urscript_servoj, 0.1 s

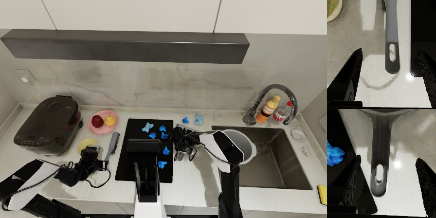R joints 36 105 -67 22 -28 52, 342 -179 106, 34 -13 -93, -37 -93 0, 65. L joints -21 76 -14 -25 16 -9, 264 276 119, 59 -4 -81, -6 -100 0, 66. Camera -80 -65 989, 63 1 -77, 1 -100 0
servoj([0.6290, 1.8388, -1.1618, 0.3923, -0.4857, 0.9068]) # right
rq_move(90) # right
servoj([-0.3652, 1.3288, -0.2525, -0.4386, 0.2765, -0.1658]) # left
rq_move(89) # left

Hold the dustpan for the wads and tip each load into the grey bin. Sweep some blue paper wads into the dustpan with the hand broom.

servoj([0.6387, 1.8565, -1.1779, 0.3918, -0.4978, 0.9154]) # right
rq_move(92) # right
servoj([-0.3673, 1.3357, -0.2585, -0.4461, 0.2783, -0.1697]) # left
rq_move(90) # left
